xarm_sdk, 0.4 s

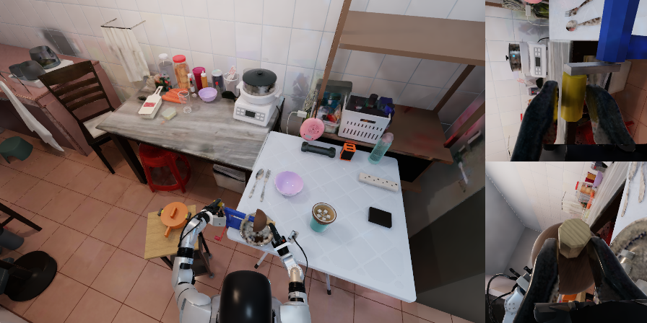R 352 -95 116, 86 45 23, 31 -10 -95, 25. L 433 135 149, 83 -44 -35, -34 10 -94, 24. Camera -66 -7 1034, 65 4 -76, 4 -100 -2
right.set_servo_cartesian([351.5, -95.3, 116.1, -76.2, -12.8, -65.7])
right.set_gripper_position(293)
left.set_servo_cartesian([432.8, 135.5, 149.5, -110.5, -3.6, -116.4])
left.set_gripper_position(278)

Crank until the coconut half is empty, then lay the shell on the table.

right.set_servo_cartesian([343.9, -127.5, 128.0, -83.8, -20.4, -63.7])
right.set_gripper_position(0)
left.set_servo_cartesian([391.8, 148.0, 163.5, -111.9, -9.6, -117.4])
left.set_gripper_position(545)
